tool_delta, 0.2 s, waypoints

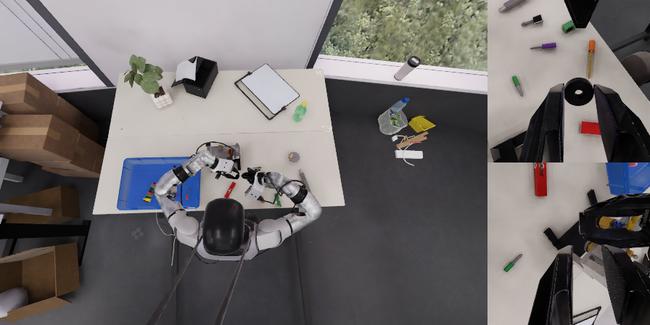R 19 869 209, -57 78 25, -72 -62 30, 22. L -23 907 226, 74 61 -28, -37 2 -93, 22. Camera 1053, 1 95 30, 100 -1 0

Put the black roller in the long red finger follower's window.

R500501505501499499501 L501500499499501501488
